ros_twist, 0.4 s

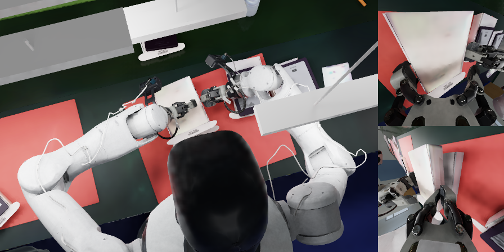R 432 -100 89, 13 77 -63, 11 -64 -76, 0. L 411 -13 101, 26 -44 -86, 4 -88 46, 120. Camera 41 49 1586, 20 -5 -98, -26 -97 0

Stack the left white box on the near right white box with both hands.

right_twist: {linear: {x: 0.005, y: -0.044, z: -0.056}, angular: {x: -0.01, y: -0.01, z: 0.02}}
right_gripper: {position: 0.013}
left_twist: {linear: {x: -0.006, y: -0.003, z: -0.056}, angular: {x: 0.00, y: 0.00, z: 0.02}}
left_gripper: {position: 0.118}
